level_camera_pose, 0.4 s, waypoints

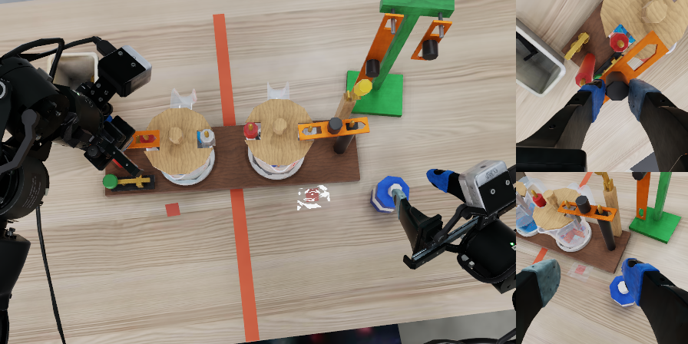R 190 629 140, -51 48 71, 85 18 49, 47. L -176 638 208, 18 97 15, 73 -2 -68, 18. Camera 817, 0 97 25, 100 0 0
R548657285449548571585518549047 L456660302518597515573498432018

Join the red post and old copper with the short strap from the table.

R554656287452541577585500553050 L454664305513598513574500432000
